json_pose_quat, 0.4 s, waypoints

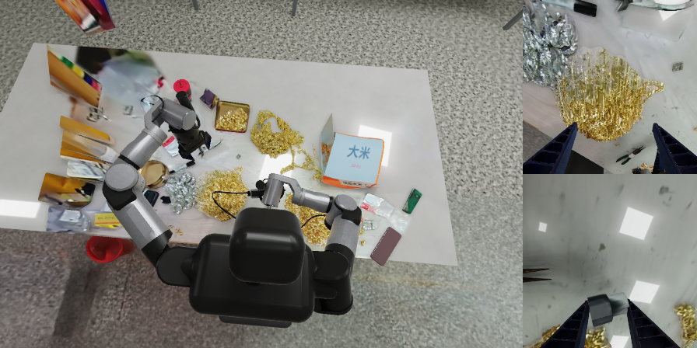R 337 -59 37, 16 2 -99, 97 15 17, 38. L 435 274 242, -5 -5 -100, 71 -70 0, 75. Camera 58 -12 1209, 30 2 -95, 8 -100 1
{"right": {"position": [0.337, -0.059, 0.037], "rotation": [0.055, 0.649, 0.756, 0.062], "gripper": 0.038}, "left": {"position": [0.435, 0.274, 0.242], "rotation": [0.014, 0.922, 0.386, -0.033], "gripper": 0.075}}

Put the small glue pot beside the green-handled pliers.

{"right": {"position": [0.337, -0.060, 0.022], "rotation": [0.055, 0.648, 0.757, 0.061], "gripper": 0.000}}
